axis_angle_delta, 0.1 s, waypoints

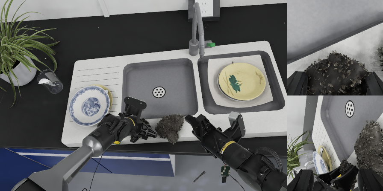R 284 -30 187, 66 60 -45, -32 -32 -89, 42. L 325 150 80, 38 -14 -91, -36 -93 -1, 50. Camera 19 -8 855, 48 17 -86, 7 -98 -16

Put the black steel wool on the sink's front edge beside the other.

right position: -0.2 0.6 -1.2; rotation: -0.72 0.65 0.23 1.5; gripper: 4.3
left position: 0.2 -0.2 -1.6; rotation: 0.02 -0.71 -0.71 1.1; gripper: 7.3
